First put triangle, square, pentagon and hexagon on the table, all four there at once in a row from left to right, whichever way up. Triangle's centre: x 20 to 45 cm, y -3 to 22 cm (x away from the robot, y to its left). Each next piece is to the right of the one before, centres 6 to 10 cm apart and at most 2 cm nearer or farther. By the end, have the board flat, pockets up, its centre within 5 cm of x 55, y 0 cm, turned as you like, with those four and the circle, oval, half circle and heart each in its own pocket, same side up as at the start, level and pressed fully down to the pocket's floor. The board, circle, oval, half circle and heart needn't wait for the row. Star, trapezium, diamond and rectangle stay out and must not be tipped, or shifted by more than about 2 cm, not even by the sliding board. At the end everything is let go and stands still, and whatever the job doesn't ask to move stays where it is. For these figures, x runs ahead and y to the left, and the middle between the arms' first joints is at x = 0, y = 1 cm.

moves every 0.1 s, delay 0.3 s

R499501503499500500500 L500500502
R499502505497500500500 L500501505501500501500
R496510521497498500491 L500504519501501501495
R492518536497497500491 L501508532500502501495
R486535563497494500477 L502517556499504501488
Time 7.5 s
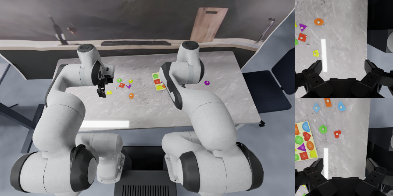C561 R541706382500600502505502400085e546623264 L433708378501600500500500400085e434623261

R481551583497492500486 L502526576497506501493
R477572600496490500471 L503540594496508501485
R475588609495490500484 L504551605495508501492
R475601608494490500472 L505564611494509501484
R477609605495490500481 L505572612495509501491
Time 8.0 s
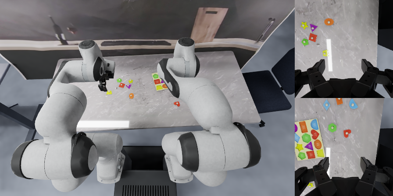C561 R537715400500600505510505401062e545619284 L433710395500600505497505400073e434620277

R482608587496492499482 L505578608495508501485
R486603571497493499493 L504581602496508501493
R491588546498495499494 L503582584497507501490
R495573529499496499500 L503582568498506500500
R498552516500497499500 L502578545499504500500
